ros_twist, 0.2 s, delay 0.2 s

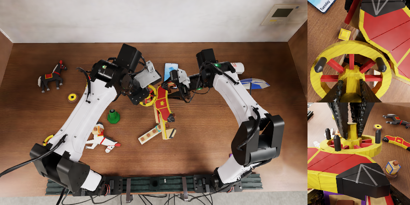R 337 -31 222, -7 92 -39, 99 11 10, 47. L 316 49 234, 17 -40 -90, -85 -52 7, 19. Camera 14 29 860, 39 -2 -92, -2 -100 1

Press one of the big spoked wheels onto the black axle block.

right_twist: {linear: {x: 0.002, y: -0.002, z: -0.007}, angular: {x: -0.04, y: 0.01, z: -0.01}}
right_gripper: {position: 0.001}
left_twist: {linear: {x: -0.001, y: 0.001, z: -0.001}, angular: {x: 0.00, y: 0.00, z: 0.00}}
left_gripper: {position: 0.000}
